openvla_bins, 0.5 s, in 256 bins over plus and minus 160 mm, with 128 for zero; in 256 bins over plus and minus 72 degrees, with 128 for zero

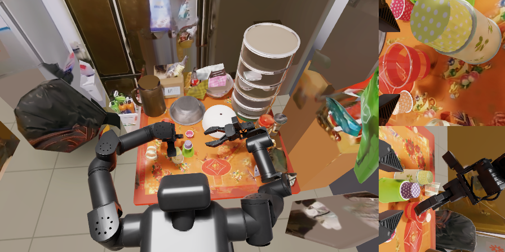R 94 73 1260, -92 26 29, -5 -82 58, 65. L -114 71 1366, -1 9 100, -100 6 -2, 97. Camera 1224, -2 -57 -82

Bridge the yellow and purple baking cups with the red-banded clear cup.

128 128 128 128 128 128 154 128 129 142 128 129 128 172
